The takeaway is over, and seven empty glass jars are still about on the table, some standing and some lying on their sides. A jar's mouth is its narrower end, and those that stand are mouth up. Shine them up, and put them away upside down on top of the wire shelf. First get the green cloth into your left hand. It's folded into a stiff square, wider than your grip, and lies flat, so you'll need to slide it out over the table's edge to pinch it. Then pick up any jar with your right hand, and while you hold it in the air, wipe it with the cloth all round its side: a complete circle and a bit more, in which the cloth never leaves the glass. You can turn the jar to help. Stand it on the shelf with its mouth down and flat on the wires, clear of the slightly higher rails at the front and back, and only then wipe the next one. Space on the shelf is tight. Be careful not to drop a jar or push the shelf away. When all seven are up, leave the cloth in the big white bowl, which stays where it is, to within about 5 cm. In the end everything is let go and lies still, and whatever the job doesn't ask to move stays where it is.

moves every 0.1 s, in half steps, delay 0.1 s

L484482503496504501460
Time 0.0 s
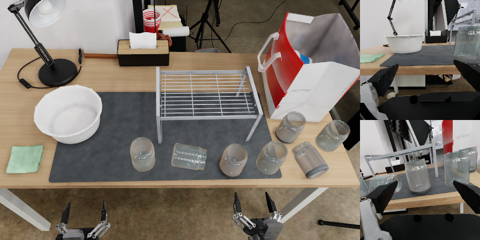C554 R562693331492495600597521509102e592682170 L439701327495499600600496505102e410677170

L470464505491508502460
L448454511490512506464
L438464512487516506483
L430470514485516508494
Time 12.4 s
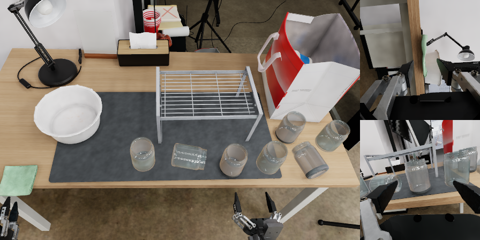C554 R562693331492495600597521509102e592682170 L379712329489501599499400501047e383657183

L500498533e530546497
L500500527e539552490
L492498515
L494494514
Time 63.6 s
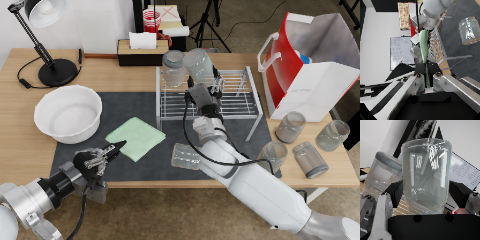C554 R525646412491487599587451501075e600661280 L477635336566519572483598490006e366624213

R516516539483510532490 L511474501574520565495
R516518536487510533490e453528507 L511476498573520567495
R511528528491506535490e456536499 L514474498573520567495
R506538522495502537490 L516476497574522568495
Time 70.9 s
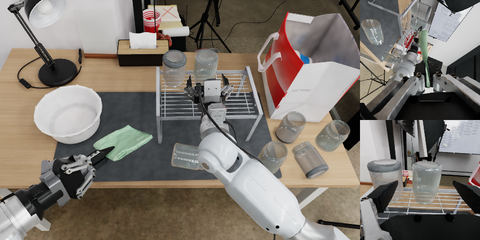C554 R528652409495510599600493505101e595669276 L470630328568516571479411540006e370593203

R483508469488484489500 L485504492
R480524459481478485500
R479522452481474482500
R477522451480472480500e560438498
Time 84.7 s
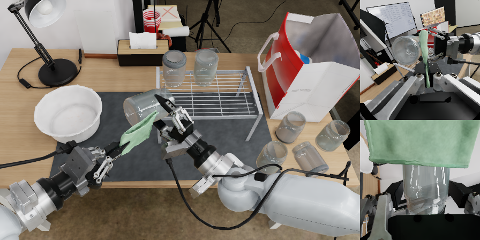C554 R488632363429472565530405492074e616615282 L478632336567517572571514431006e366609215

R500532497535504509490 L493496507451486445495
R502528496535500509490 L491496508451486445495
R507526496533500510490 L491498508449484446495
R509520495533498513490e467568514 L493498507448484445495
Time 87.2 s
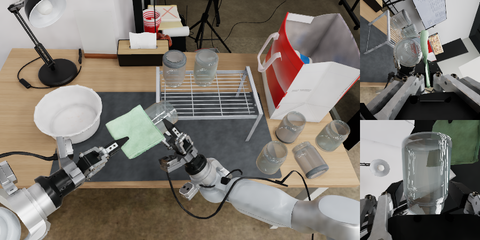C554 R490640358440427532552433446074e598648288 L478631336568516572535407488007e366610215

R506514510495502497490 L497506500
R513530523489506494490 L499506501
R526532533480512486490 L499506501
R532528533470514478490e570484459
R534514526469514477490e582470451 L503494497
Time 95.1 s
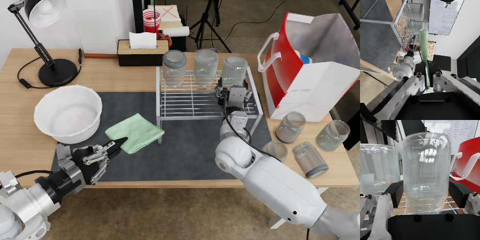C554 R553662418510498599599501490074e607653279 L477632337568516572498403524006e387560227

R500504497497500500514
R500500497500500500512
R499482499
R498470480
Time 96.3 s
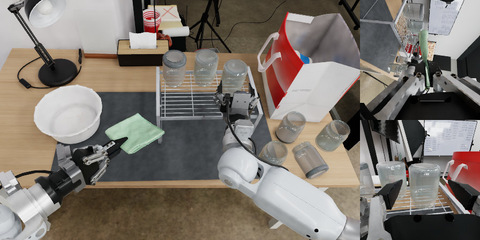C554 R551651403510500599599500490087e615649274 L477632337568516572498403524006e387560227

R499490499
R496490498
R497488500
R497488500
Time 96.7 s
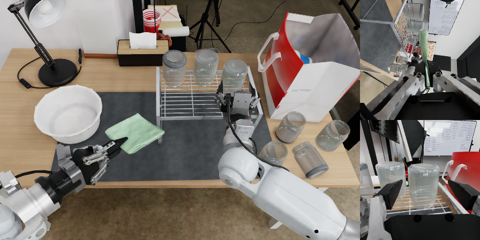C554 R551651403511500599599500489087e615650274 L477632337568516572498403524006e387560227

R499492501
R500494500
hold
hold
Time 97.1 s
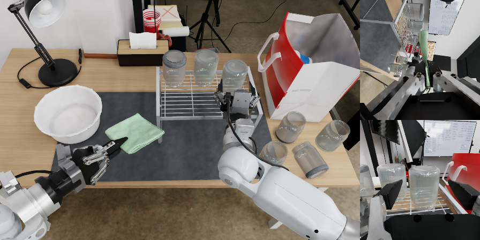C554 R551650403510499599599500490087e615650274 L477632337568516572498403524006e387560227

hold
hold
R513504488501506507514
R524510476503512513514
R534522459504516520510
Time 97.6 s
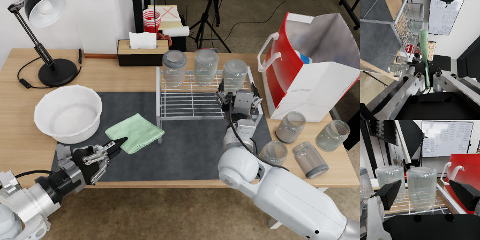C554 R553649401514498599599504487094e615651273 L477632337568516572498403524006e387560227

R541526450508520525500
R529520463505514517500
R528524465503510516500
R539522454509514522500e500542467
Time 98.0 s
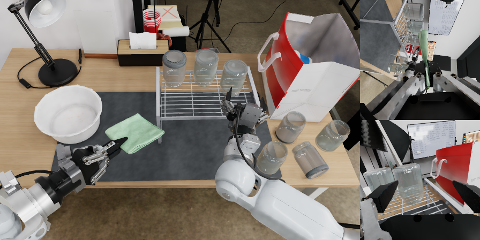C554 R560652394525496597595518476100e615656270 L477632337568516572498403524006e387560227

R535526458507514517500e498544467
R532532458505512517500
R538528453509514519500
R541530450509514519500e500544455
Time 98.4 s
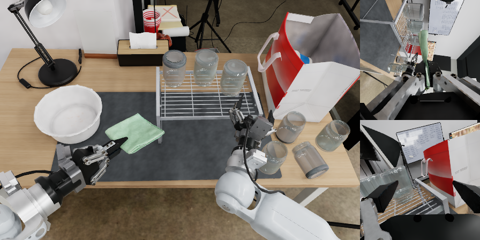C554 R568656385535494593589532468100e616662264 L477632337568516572498403524006e387560227

R538534450507510517500e499548445
R543538446507510517500
R544540444508510515500
R526526466505506509500e496538450
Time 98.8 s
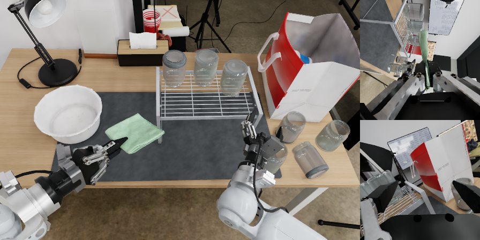C554 R577661375544491590582545464100e617669254 L477632337568516572498403524006e387560227

R525530465502502506500e495542437
R533538452502502509500
R541546444502502509500
R525528465e501524441
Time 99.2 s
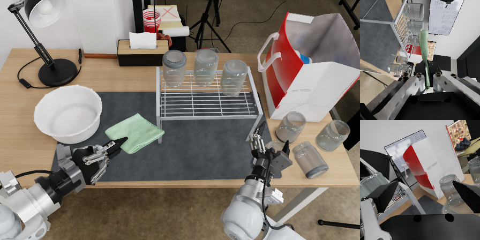C554 R583667367546491588578551464100e618674243 L477632337568516572498403524006e387560227

R520532466497496500500e503522428
R527544455497492500500
R534554445496490498500
R518536466497492497500e515496436
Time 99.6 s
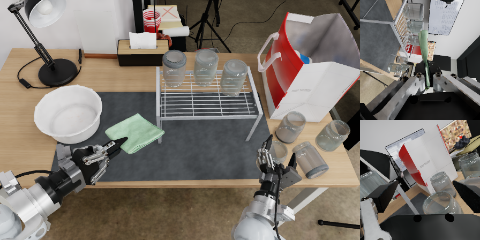C554 R588673359543491590579551468100e622674230 L477632337568516572498403524006e387560227

R512538468494486490500e521484430
R517552458490478485500
R516544467491484487500
R506538476491482484500e524462455
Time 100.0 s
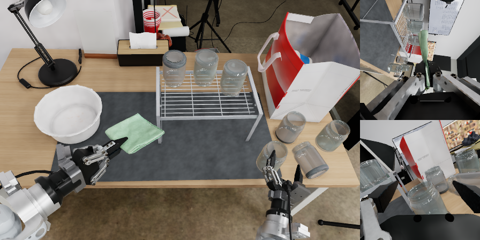C554 R591680352531492595586544475100e629666218 L477632337568516572498403524006e387560227

R500542476490476480500e527454452
R513552470489476475500
R510552472490474477500
R507552475492472475500
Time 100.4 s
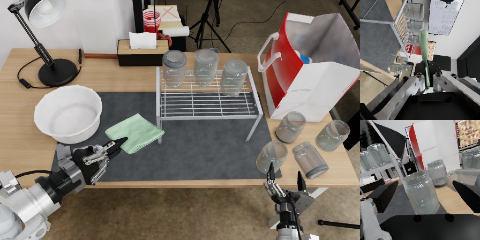C554 R591687348513493599595530490100e635656211 L477632337568516572498403524006e387560227

R507554478493472474500e514458474
R508554482493474474500e506478471
R515546487494480478500
R513534491497484484500
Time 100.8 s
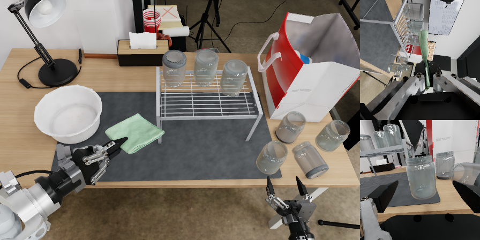C554 R590696344491497600599513509100e638647208 L477632337568516572498403524006e387560227

R508526500498488489500e494510484
R502524506499492490500e487528477
R505516509500494494500
R505516509500494494500
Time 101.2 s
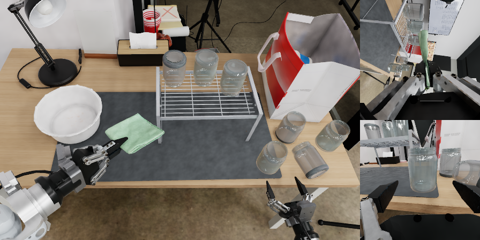C554 R590700344482498598598505518100e638648206 L477632337568516572498403524006e387560227

R504514510499494493500e488526487
R501518510499494493500e483532481
R507512507499496496500
R508510503
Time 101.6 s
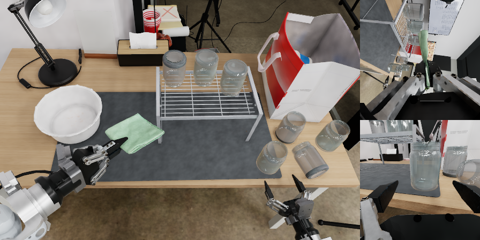C554 R589702346477499597597501523100e636652204 L477632337568516572498403524006e387560227

R504502502e495510494
Re493510493
R503504497
R501504499
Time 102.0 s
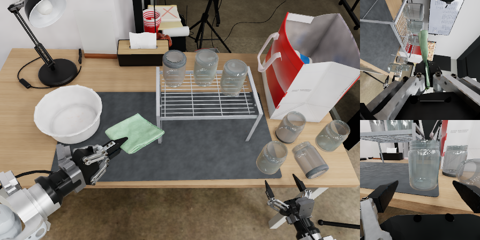C554 R590702347476500597597501524100e635653203 L477632337568516572498403524006e387560227

R501504499
R501504499
hold
hold
hold
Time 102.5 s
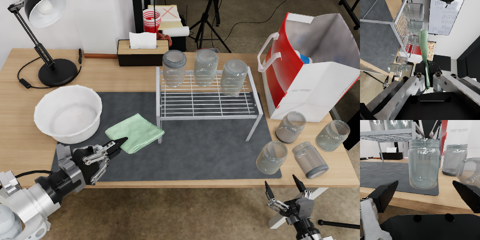C554 R590703346476500597597501524100e635654203 L477632337568516572498403524006e387560227

hold
R496500517
R491498535
R487492549503500500500e473556508
R487492549e470558508
R495492542
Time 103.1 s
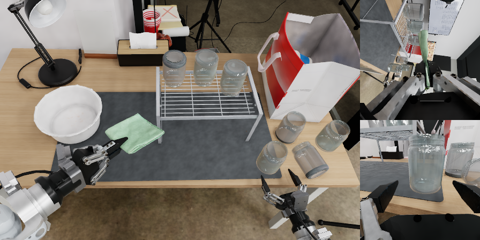C554 R588704353476501597597501524100e632660205 L477632337568516572498403524006e387560227

R498492537
R497496521
R496498517
R495498515
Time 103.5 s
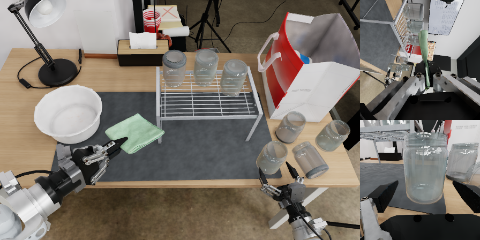C554 R587703359477500597597501523100e629665207 L477632337568516572498403524006e387560227

R495496518e486522505
R496498517e486522505
R499494517
R498494518
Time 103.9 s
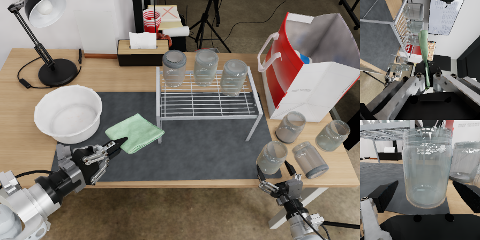C554 R586703361476500597597501524100e627669208 L477632337568516572498403524006e387560227

R496496514
R497498505501500501460
R499498501501500499460
R499498501501500499460
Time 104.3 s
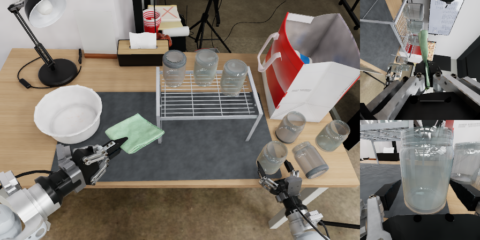C554 R586703363476499597597501524083e626670209 L477632337568516572498403524006e387560227

R500498503500500500460
R500498503500500500460
R500498500500500500460
hold
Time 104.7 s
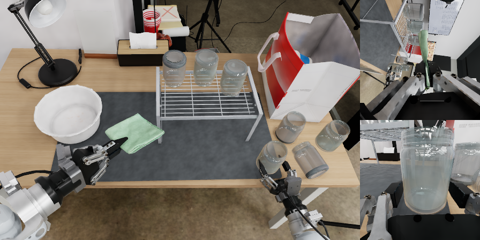C554 R586703364476499597597500524075e627669210 L477632337568516572498403524006e387560227

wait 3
R486470499499496496490
R472442496495492491490
R442426492495482483490
R420430488494474476490
R409436485493470474490
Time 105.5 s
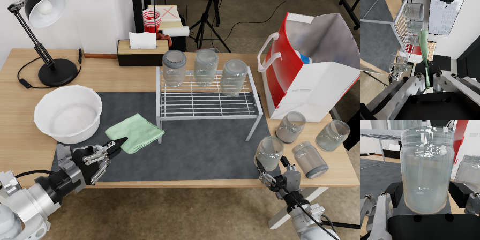C554 R579695362469507595595492531075e632661211 L477632337568516572498403524006e387560227

R410434486494470476490
R410436486494470476490
R411438488496468474490
R411436488498468477490
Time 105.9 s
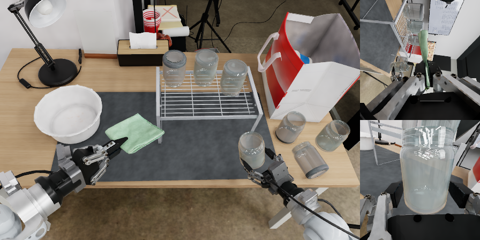C554 R562685359453521586583478551075e637651216 L477632337568516572498403524006e387560227

R414436488498468477490
R414438488498468477490
R417436491501468477490
R423442491504470480490
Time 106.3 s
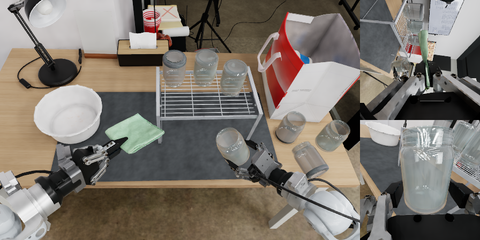C554 R545675356439533572564468569075e638649225 L477632337568516572498403524006e387560227

R430446493504472480490
R448460496504480486490
R448458498505480485490
R441462497503476479490
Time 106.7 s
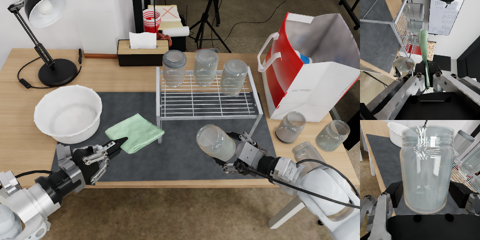C554 R533668354432541561546459579075e635651236 L477632337568516572498403524006e387560227

R455462500504482486490
R456462502507484483490
R448470498507478475490
R434458498510474472490
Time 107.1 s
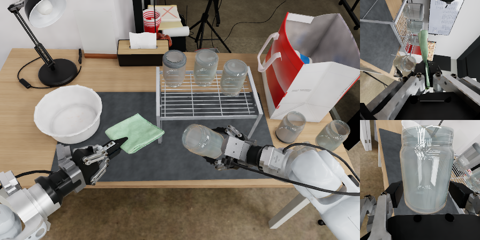C554 R523663353431550552528452584075e631651249 L477632337568516572498403524006e387560227

R443462502509476471490
R449466503509478471490
R454468506510478469490
R460476506510480467490
